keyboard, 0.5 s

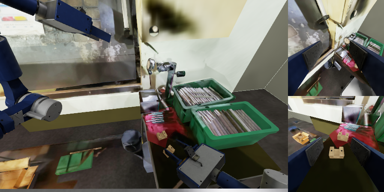R 123 519 255, -56 43 71, 79 0 61, 62. L -157 138 488, 57 54 62, 78 -12 -62, 59. Base. Head 0 41. Camera 588, 0 66 75, 100 0 0

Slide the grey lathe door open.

R> x2 L> d31 r57 w73 i10 q10 l22 x1
